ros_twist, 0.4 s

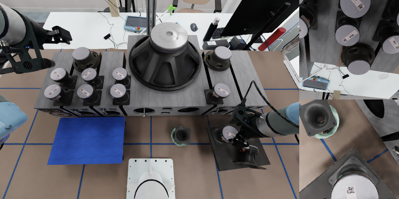R 238 -388 235, 0 -1 -100, 83 -56 0, 87. L 516 341 496, 59 16 -80, -27 96 0, 87. Camera 165 11 811, 39 -1 -92, -1 -100 1

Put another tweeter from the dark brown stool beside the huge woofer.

right_twist: {linear: {x: 0.002, y: 0.000, z: -0.001}, angular: {x: 0.00, y: 0.00, z: 0.00}}
right_gripper: {position: 0.088}
left_twist: {linear: {x: 0.000, y: 0.000, z: 0.000}, angular: {x: 0.00, y: 0.00, z: 0.00}}
left_gripper: {position: 0.088}
